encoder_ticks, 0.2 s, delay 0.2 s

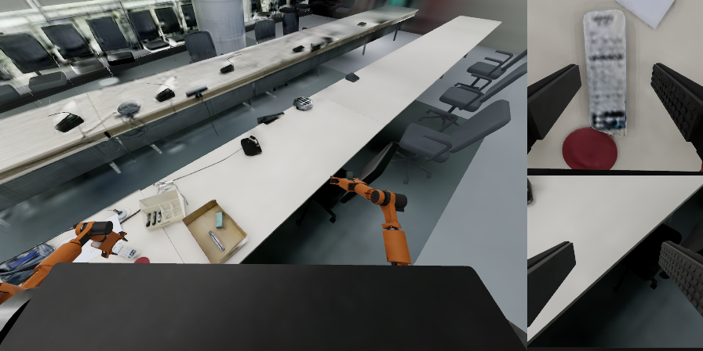R joints 112 -78 -85 -77 17 52 -8, 625 -395 297, 76 1 -65, -2 -100 -3, 73. L joints -88 -61 93 -58 -21 54 -65, 329 769 58, 7 20 -98, 96 -29 0, 64. Torso joints 240. Base. Camera 58 0 1043, 61 0 -79, 1 -100 0
3325,1165,1077,1170,2245,2638,1962,73,1041,1357,3104,1390,1804,2657,1304,64,240,0,0,2048

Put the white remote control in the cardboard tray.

3325,1165,1077,1170,2245,2638,1962,73,1029,1334,3117,1464,1811,2599,1307,59,240,0,0,2048
